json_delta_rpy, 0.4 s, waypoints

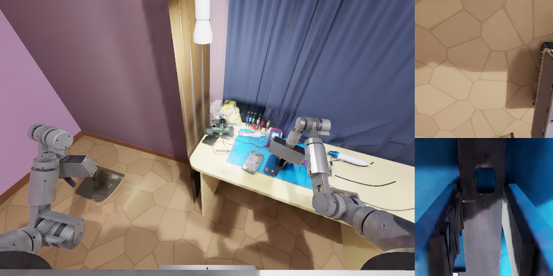R 642 -392 12, 0 0 -100, -60 -80 0, 20. L 471 532 112, -3 -1 -100, -1 -100 1, 96. Base. Camera 61 -2 803, 71 0 -71, 0 -100 0

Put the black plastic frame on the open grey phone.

{"right": {"position": {"x": 8.6, "y": 9.5, "z": 1.7}, "rotation": {"roll": 0.0, "pitch": 0.4, "yaw": -0.4}, "grip": 0.15}, "left": {"position": {"x": -0.1, "y": 0.1, "z": -0.1}}, "base": {"forward": 0.0, "left": 0.0, "turn_left": -0.1}}
